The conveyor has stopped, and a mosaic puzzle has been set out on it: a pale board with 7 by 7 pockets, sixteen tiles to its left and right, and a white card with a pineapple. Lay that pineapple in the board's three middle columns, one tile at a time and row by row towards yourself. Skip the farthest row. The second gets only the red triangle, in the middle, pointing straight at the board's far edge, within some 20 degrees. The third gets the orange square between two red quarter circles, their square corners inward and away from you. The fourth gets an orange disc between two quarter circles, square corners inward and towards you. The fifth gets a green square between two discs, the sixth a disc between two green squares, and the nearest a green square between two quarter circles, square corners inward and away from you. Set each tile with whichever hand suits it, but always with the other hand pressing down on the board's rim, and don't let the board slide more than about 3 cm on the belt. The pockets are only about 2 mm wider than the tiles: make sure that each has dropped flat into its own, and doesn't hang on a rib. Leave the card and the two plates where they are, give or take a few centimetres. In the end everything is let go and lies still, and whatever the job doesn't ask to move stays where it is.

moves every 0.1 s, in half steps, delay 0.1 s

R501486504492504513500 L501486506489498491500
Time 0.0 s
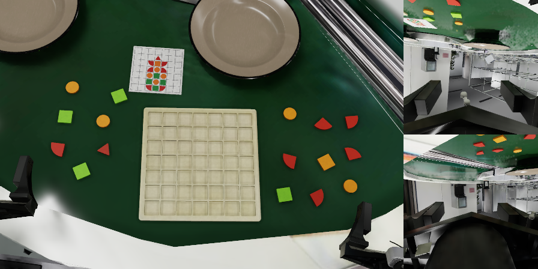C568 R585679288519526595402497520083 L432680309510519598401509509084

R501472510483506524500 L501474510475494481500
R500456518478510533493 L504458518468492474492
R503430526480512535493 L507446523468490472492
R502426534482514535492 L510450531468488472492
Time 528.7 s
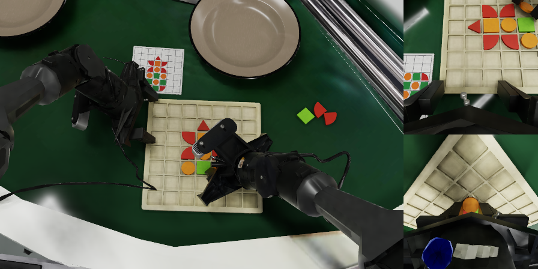C568 R521714315470591529428498431024 L490714341549587502497504400075

R526522482491504495490 L499528474488502504500
R526522484491504495490 L499526474488504504500
R522520485491502495490 L498526472490504503500
R522518485491502495490 L498526472490504503500
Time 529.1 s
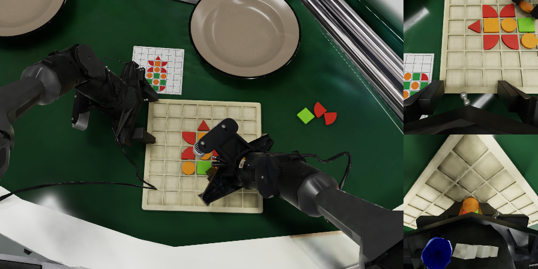C568 R521714316471591529427498431024 L490714341549587502498503400075

R516516486494502497490 L497526474490504503500
R508514487494500497490 L497526474490504503500
R505510489 L497526474490504503500
R501508492496498499490 L496526472490504503500
R499508492 L497526474490504503500
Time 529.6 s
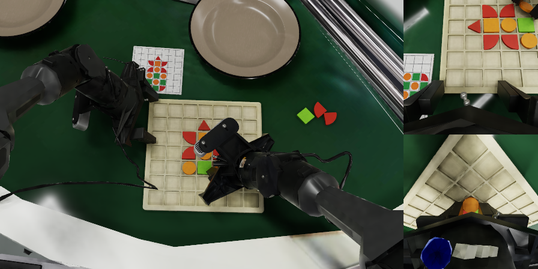C568 R522714316471591529427498432024 L491714341550587502498503400075

R501508492 L497526474490504503500
R501508492 L497524474490504503500
R501508492 L497524474490504503500
R501508492 L497524474490504503500
R501508492 L497524474490504503500
R501508492 L497526474490502503500
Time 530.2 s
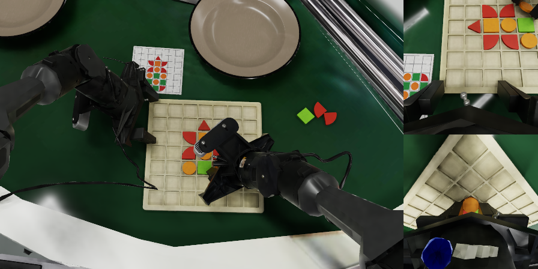C568 R522714316471591528427498431024 L491714341550587502498503400075

R501508492 L497526474490504503500
R501508492 L497524474490504503500
R501506492 L497524474490504503500
R501508492 L497524474490504503500
R501508492 L497524474490502503500
R501506492 L497524474490502503500
R501508492 L497524474490504503500
R501506494498500498514 L497526474490504503500
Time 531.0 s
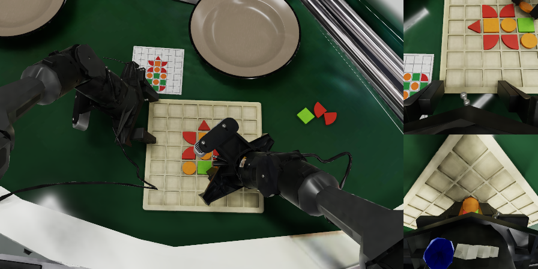C568 R522714316471591528427498431024 L491714341550587502498503400075

R501506494498498498509 L497526474490502503500
R500490498502500502505 L497524474490504503500
R503476504506502503500 L497524474490504503500
R495466511509500505500 L497526474490504503500
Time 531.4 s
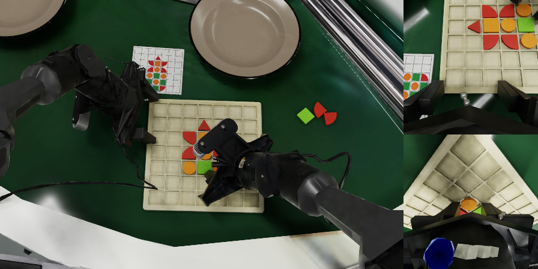C568 R521714315470591528428498431033 L491714341550587502498503400075

R490458515511500507500 L497524474490504503500
R488468518511500507500 L497524474490504503500
R488476520509500505500 L497526474490504503500
R490488517506500503478 L497524474490504503500
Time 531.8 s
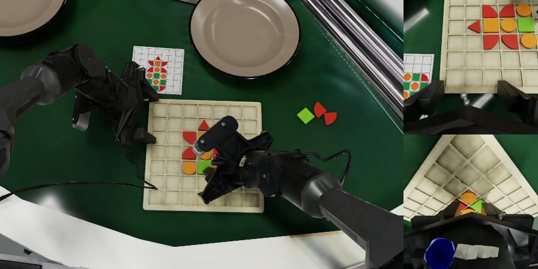C568 R520711316469590530428498430033 L491714341550587502498503400075

R492494515504500501478 L497524474490504503500
R495510511500502498479 L497526474490504503500
R497522508497502496489 L497524474490504503500
R502526502496502497500 L497524474490504503500
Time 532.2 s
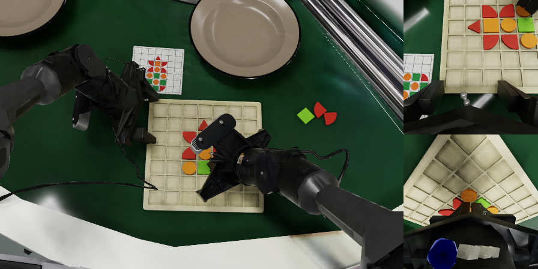C568 R520712317469591529428498430001 L491714341550587502498503400075

R507524493496500497500 L497526474490504503500
R515518494496502497500 L497524474490504503500
R525520493496506497500 L497524474490504503500
R529518494496508497500 L497524474490502503500
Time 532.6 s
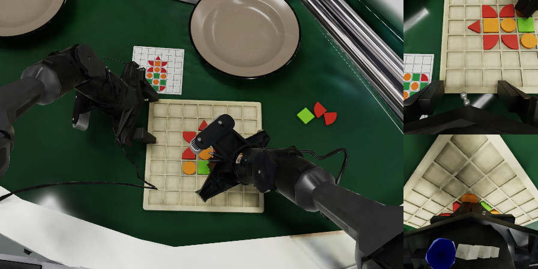C568 R520714317470591528428498431000 L491714341550587501498503400075

R532516496496508497500 L497524474490504503500
R531518494496506497500 L497526474490504503500
R527520490495506495500 L497526474490504503500
R513522474495498495500 L497524474490504503500
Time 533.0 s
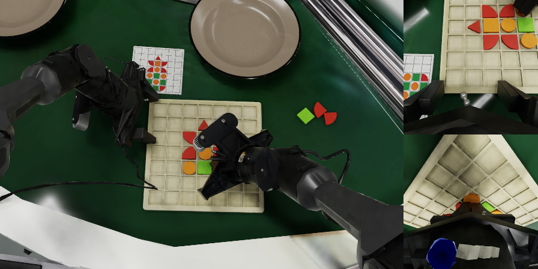C568 R521714318470591528427497432000 L491714341550587501498503400075

R501522462493494495500 L497524474490502503500
R500522458493492495500 L497524474490502503500
R502520455493492495500 L497526474490504503500
R504522457491494495500 L497524474490504503500
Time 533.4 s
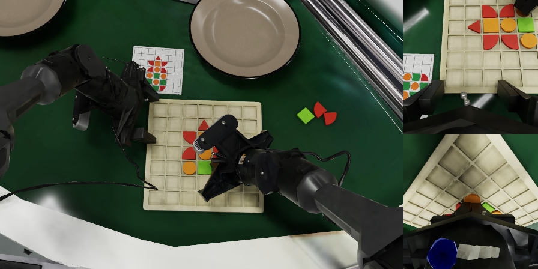C568 R521714317470591530427499431000 L491714341550587501498503400075

R507524459489496493500 L497524474490504503500
R505522463489496495500 L497524474490502503500
R506518467489496495500 L497524474490502503500
R506500471494498499500 L497526474490504503500
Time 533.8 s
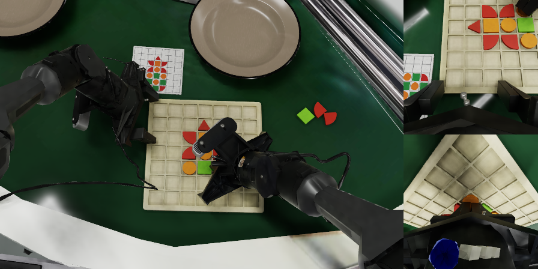C568 R521714316470591530428499430000 L491714341550587501498503400075

R505482477498500502500 L497524474490504503500
R505470479503500504500 L497524474490504503500
R503458490509500507500 L497524474490502503500
R499456496511500507500 L497526474490502503500
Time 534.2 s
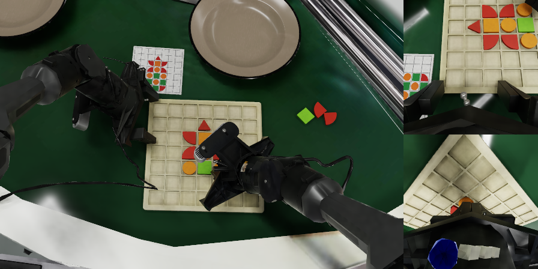C568 R521712313469591529429498430000 L491714341550587501498503400075

R500462498511500505500 L497526474490504503500
R500476498506500503500 L497524474490504503500
R500486498 L497524474490504503500
R500492498 L497526474490502503500
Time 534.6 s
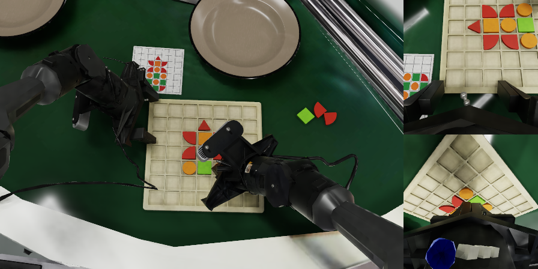C568 R521707313467589532429499430000 L491714341550587501498503400075

R500494500 L497526474490504503500
R500494500 L497524474490504503500
R500492500 L497524474491504505500
R500492500 L497526474490504503500
R500494500 L497524474490502503500
R500494500 L497524474490504503500
R500494500 L497526474490504503500
R500494500 L497524474490502503500
R500494500 L497524474490504503500
R500494500 L497526474490504503500
R503504510502504500500 L497524474490502503500
R506514517500506498500 L497524474490504503500
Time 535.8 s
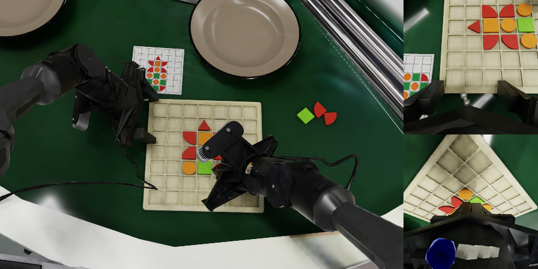C568 R521707313467589532429499429000 L491714341550587501498503400075

R509522525498508498500 L497526474491504505500
R512526533497508496500 L497524474490504503500
R508514531500506498500 L497524474490502503500
R503510526 L497524474490504503500
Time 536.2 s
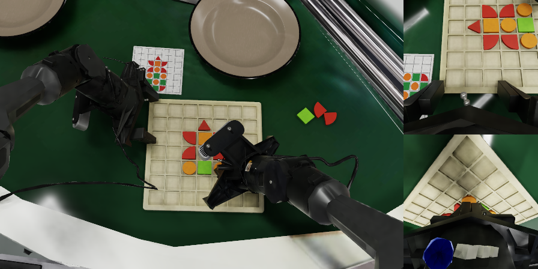C568 R523711314470591529427498431000 L491714341550587501498503400075

R501512520500504500500 L497524474490504503500
R502514514500502498500 L497526474490504503500
R502514512500502498500 L497526474490502503500
R503512510500502498500 L497524474490504503500
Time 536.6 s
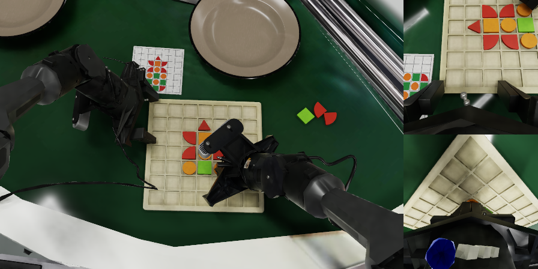C568 R523714315471592528427497432000 L491714341550587501498503400075

R503512508500502498500 L497524474491504505500
R507516505498502498500 L497524474490502503500
R506516503 L497524474490502503500
R506516503 L497526474491504505500
R506516503 L497526474490504503500
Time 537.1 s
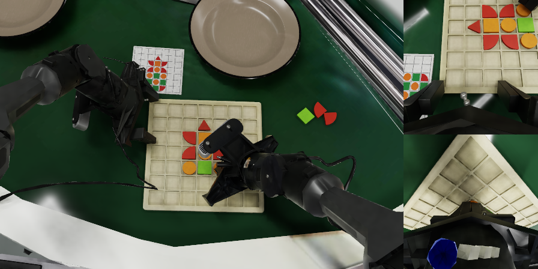C568 R523714315471592528426497432000 L491714341550587501498503400076

R506516503 L497524474490502503500
R506516503 L497524474490504503500
R506516503 L497526474490504503500
R506516503 L497524474490502503500
R506516503 L497524474490504503500
R506516501 L497524474490504503500
R506516501 L497524474490502503500
R506514503 L497524474490504503500
R506516501 L497526474491504505500
R506516501 L497524474490502503500
R506514501 L497524474490502503500
R504494501502500500500 L497526474491504505500
R500472500507500505500 L497526474490504503500
R500464500509500505500 L497524474490502503500
R500458500511500507500 L497524474491504505500
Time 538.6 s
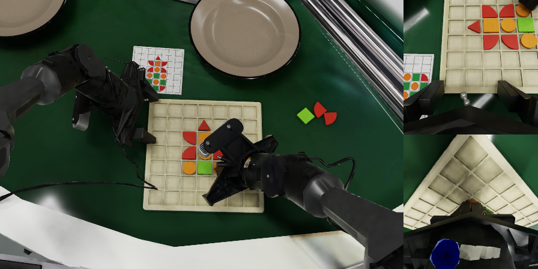C568 R523713315470591528427497432000 L491714341550587501498503400076

R500460502511500507500 L497524474490504503500
R502468502509500505500 L497524474490502503500
R502476502506502503500 L497524474490504503500
R503484504 L497526474490504503500
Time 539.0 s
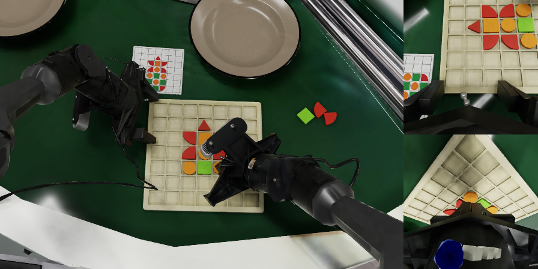C568 R523709315468589532427498432000 L491714341550587501498503400076

R503488504 L497524474491502505500
R500490502 L497524474490504503500
R500490502 L497526474490502503500
R500490502 L497524474491504505500
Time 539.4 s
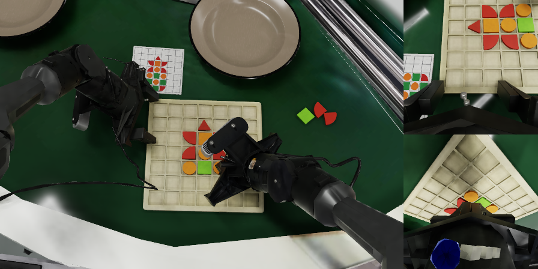C568 R523708315468589532427498432000 L491714341550587501498503400076

R500490502 L497524474490504503500
R500490502 L497524474490502503500
R501492504 L497526474490504503500
R501494504 L497526474490504503500
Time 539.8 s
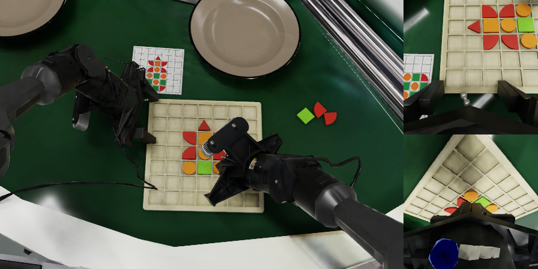C568 R523708315468589533426498432000 L491714341550587501498503400076

R500494502 L497524474490504503500
R501494504 L497524474491504505500
R501494504 L497524474490504503500
R501494504 L497524474490502503500
R501494504 L497526474490504503500
R501494504 L497526474490504503500
R501494504 L497524474491504505500
R501494504 L497524474491504505500
R523486521500502498514 L497524474490502503500
R545478538495504495509 L497524474490504503500
R557474549493504493505 L497526474490504503500
R561472552493504491506 L497524474490504503500
R565478552490504489506 L497524474491504505500
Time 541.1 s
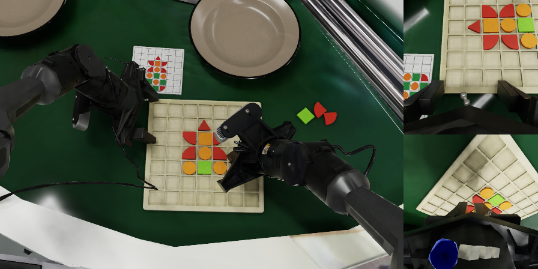C568 R530705320471590532425499434011 L491714341550587501498503400076

R563482546488502487500 L497524474490502503500
R565486546488502485509 L497524474490502503500
R565486548486502486509 L497524474491504505500
R563488546486502486500 L497526474490504503500
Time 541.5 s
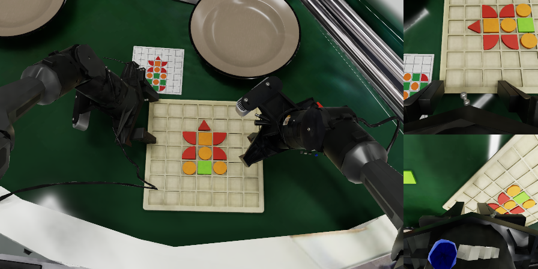C568 R541702329478594527424501435021 L491714341550587501498503400076

R565490546486502484508 L497526474490502503500
R564492544486502484508 L497524474491504505500
R562492540486502484500 L497524474490504503500
R544494524489502489500 L497524474490502503500
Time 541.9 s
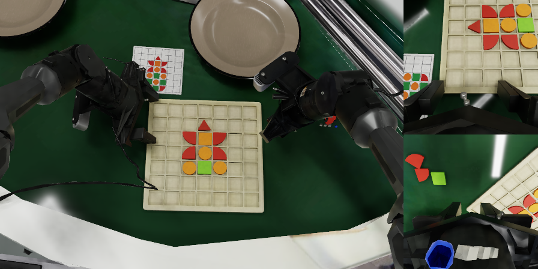C568 R551701338486597521423503436030 L491714341550587501498503400076

R537494519490502489508 L497524474491504505500
R532494516491502491508 L497526474490504503500
R532492516491502491505 L497524474490502503500
R530490514493502491500 L497524474491504505500
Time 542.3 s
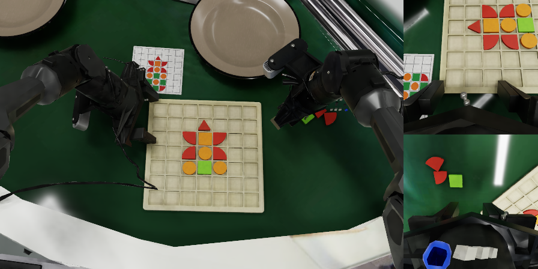C568 R557701342492598517423505436037 L491714341550587501498503400076

R526490511493500493500 L497526474490504503500
R521490507495500495500 L497524474490502503500
R521490505495500495500 L497524474491504505500
R521490503495502495500 L497526474490504503500
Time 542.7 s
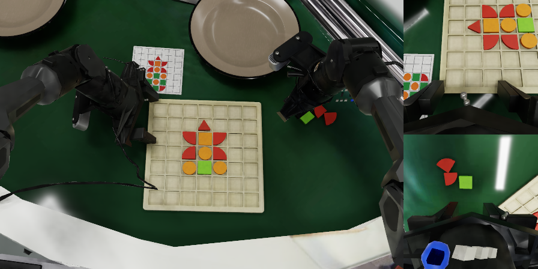C568 R560701345495599515423505436038 L491714341550587501498503400076

R521490505493502495500 L497524474490502503500
R517488504495502495500 L497524474491504505500
R512488498 L497526474490504503500
R509488495 L497524474490502503500
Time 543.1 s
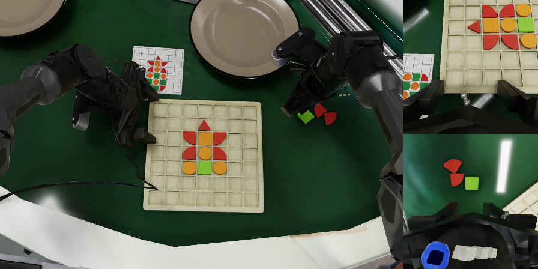C568 R562701347497599513423506436038 L491714341550587501498503400076

R507488493 L497524474490502503500
R505488493 L497526474490504503500
R505488493 L497526474491504505500
R505488493 L497524474491504505500
R505488493 L497524474490502503500
R505488493 L497524474490504503500
R505488495 L497526474491504505500
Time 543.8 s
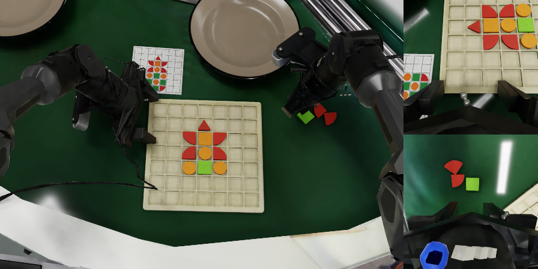C568 R562701346498599512423506436038 L491714341550587501498503400076

R504490499 L497524474490502503500
R502490500 L497524474490502503500
R502492500 L497526474491504505500
R502492500 L497524474490504503500
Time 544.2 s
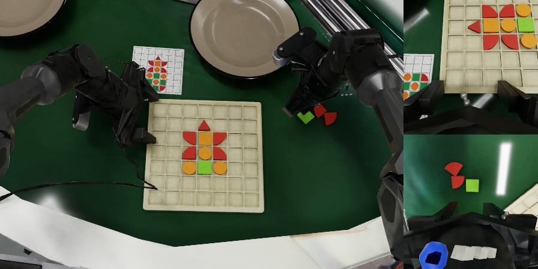C568 R563701346498599511423506436038 L491714341550587501498503400076

R502492500 L497524474490502503500
R502492500 L497524474491504505500
R502492500 L497526474490504503500
R502492500 L497524474490502503500
R502494500 L497524474491504505500
R500494500 L497524474490502503500
L497524474490502503500
L497526474491504505500
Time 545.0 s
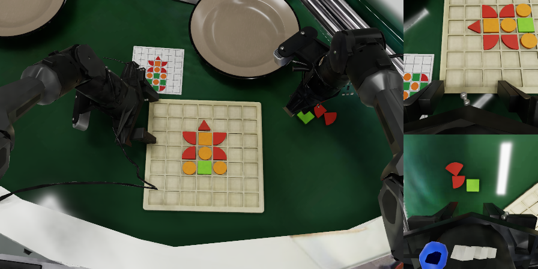C568 R563700346498599512423506437038 L491714341550587501498503400076

L497524474490504503500
R500518500496498501500 L497524474490502503500
R500538500490498499500 L497526474490502503500
R500554498486500500500 L497526474490504503500
R499566496484500498500 L497524474491504505500
R499568494484500498500 L497524474491504505500
R499562496486500498500 L497524474490502503500
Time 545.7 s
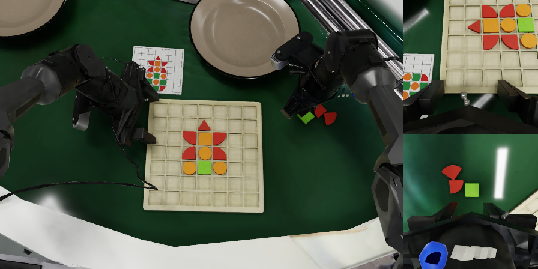C568 R563707346499600506423503436038 L491714341550587501498503400076

R497546496490498499500 L497524474490504503500
R497534496492498499500 L497524474490504503500
R498530498494498499500 L497524474490502503500
R497530496492500501500 L497524474490502503500
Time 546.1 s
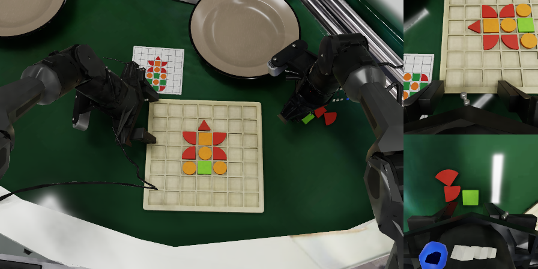C568 R563713346500600501423500436038 L491714341550587501498503400076

R497530494492500499500 L497526474491504505500
R497524494494500501500 L497526474491504505500
R497522494 L497524474490502503500
R497524490494498501500 L497524474490504503500
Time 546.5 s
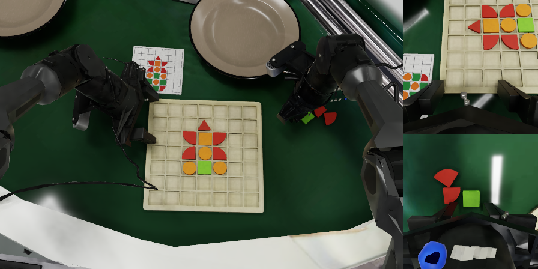C568 R563715346500600499423499437038 L491714341550587501498503400076

R498526486492498499474 L497526474490504503500
R500526484492498499474 L497526474490502503500
R500528482492498499486 L497524474491504505500
R498528482492498499500 L497524474491504505500
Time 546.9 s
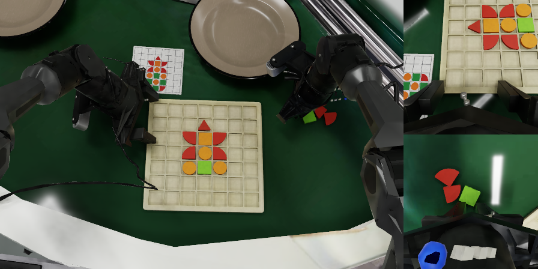C568 R563715346500600500423500437014 L491714341550587501498503400076

R497534480490498499500 L497524474490502503500
R497538476488498500500 L497524474490504503500
R497538476488498500500 L497526474491504505500
R499538478488498500500 L497524474490502503500
R499538478488498500500 L497524474490502503500
R499536478488498500500 L497526474491504505500
R499538478488498500500 L497526474490504503500
R499538478488498500500 L497524474490502503500
R499536478488498500500 L497524474491502505500
R499536478488498500500 L497526474490504503500
R499536480490498499500 L497526474490504503500
R497536480490498499500 L497524474491504505500
R497538480490498499500 L497524474490502503500
R499538478488498500500 L497524474490502503500
R499536478488498500500 L497526474491504505500
R500500500500500500500 L497526474490504503500
L497524474490502503500
R500504498 L497524474491504505500
R499506496 L497526474491504505500
R499506496 L497524474490502503500
R499506496498500500526 L497524474490504503500
R499506496498500500526 L497526474491504505500
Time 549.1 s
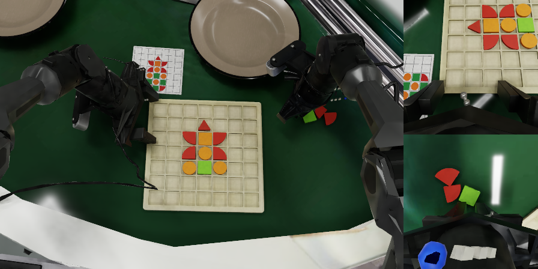C568 R563715347500600500423500437019 L491714341550587501498503400076

R499506496498500500513 L497524474490502503500
R499506496 L497524474490502503500
R499506496 L497526474491504505500
R499506496 L497526474490504503500
R499484496502500502500 L497524474490502503500
R499460496508500501500 L497524474491502505500
R499446496510500501500 L497524474490504503500
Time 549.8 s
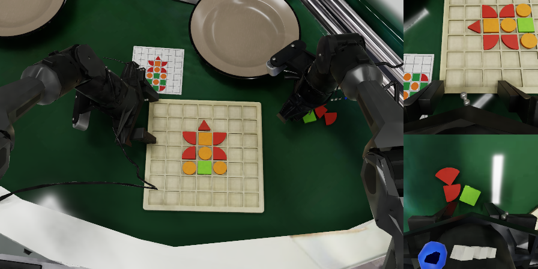C568 R563714347500600501423500437038 L491714341550587501498503400076

R499444496512500500500 L497524474490504503500
R499456494508500501500 L497524474491504505500
R501466492506500501500 L497524474490502503500
R501482492 L497524474490502503500
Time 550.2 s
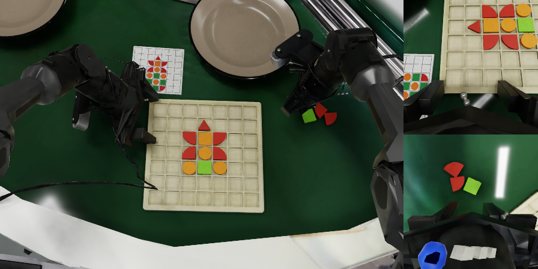C568 R563705348499600509423505437038 L491714341550587501498503400076

R501494492 L497524474491504505500
R501502492 L497526474491504505500
R501504492 L497526474490502503500
R501504492 L497524474490504503500
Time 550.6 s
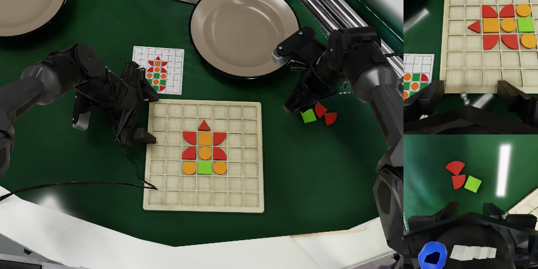C568 R563703347499600510423505437038 L491714341550587501498503400076

R499502494 L497524474491504505500
R499500496 L497524474490502503500
R499500496 L497524474490502503500
L497524474491504505500
L497526474490504503500
L497524474490502503500
L497524474491504505500
L497524474490504503500
L497526474490502503500
R497488496502498500500 L497524474491504505500
R495476493504498501500 L497524474491504505500
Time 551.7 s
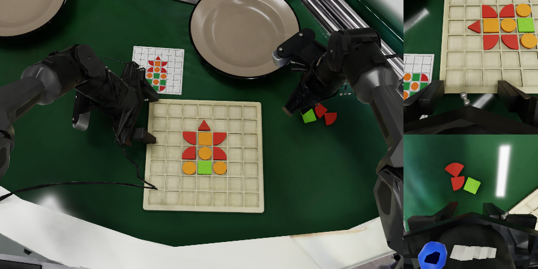C568 R563703347499600509423505437038 L491714341550587501498503400076

R495478495 L497524474490502503500
R497488496 L497524474490504503500
L497526474491504505500
L497524474490502503500
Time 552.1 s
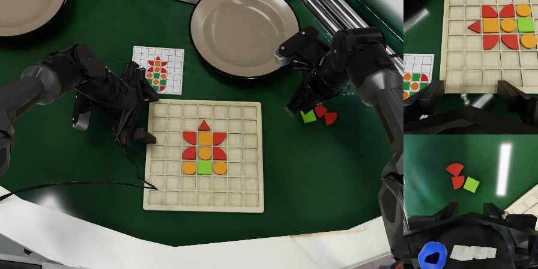C568 R563700346499599511423506437038 L491714341550587501498503400076

L497524474490502503500
R496502503 L497526474491504505500
R496500503 L497526474491504505500
L497524474490502503500
L497524474490504503500
L497524474491504505500
L497524474490502503500
L497524474490502503500
L497526474491504505500
L497524474490504503500
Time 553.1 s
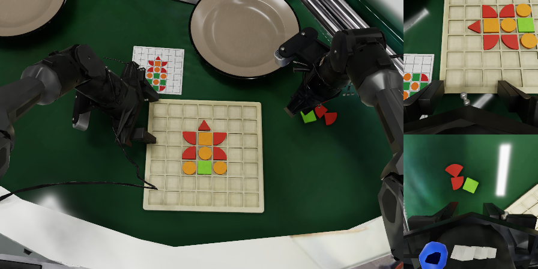C568 R563700345499599510423506437038 L491714341550587501498503400076

R499496504 L497524474490502503500
R499494504502500500500 L497526474491504505500
R500496502 L497524474491504505500
L497524474490502503500
L497524474490504503500
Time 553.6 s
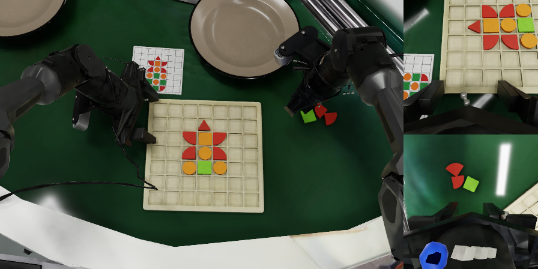C568 R563700346499599511423506436038 L491714341550587501498503400076

L497524474491504505500
L497524474490502503500
L497524474490502503500
L497526474491504505500
L497524474490504503500
L497524474490502503500
L497524474491504505500
L497526474491504505500
L497524474490502503500
L497524474490504503500
L497524474491504505500
R500500500502484498500 L497524474490502503500
R500498498503468494500 L497524474490502503500
R499496496503456492500 L497524474491504505500
R499496496503450492500 L497526474491504505500
R499498496503448492500 L497524474490502503500
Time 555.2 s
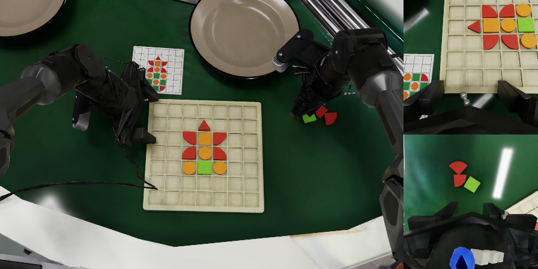C568 R563699345499599512435508425038 L491714341550587501498503400076

R499498496503448490500 L497524474490504503500
R501500496501450490500 L497526474491504505500
R501502496501450490500 L497524474490502503500
R501504494501450490500 L497524474490502503500
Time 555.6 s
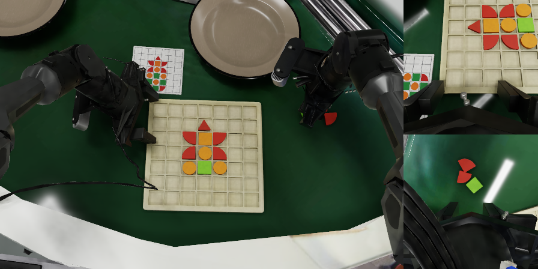C568 R564699345499599513459511410038 L491714341550587501498503400076

R501506494499450490500 L497526474491504505500
R501508494499450492500 L497524474491504505500
R501510494499450492500 L497524474490502503500
R501514494497450490500 L497524474490504503500
